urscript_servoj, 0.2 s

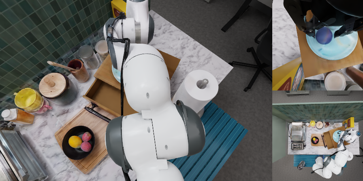R joints -31 35 -10 -83 7 116 -46, 549 -437 161, -2 2 -100, -9 100 2, 85. Camera 207 -92 938, 26 -24 -94, -71 -70 -1
servoj([-0.5361, 0.6031, -0.1795, -1.4419, 0.1146, 2.0168, -0.8002])
rq_move(0)

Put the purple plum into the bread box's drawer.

servoj([-0.5312, 0.5924, -0.1801, -1.4834, 0.1133, 2.0723, -0.7993])
rq_move(120)
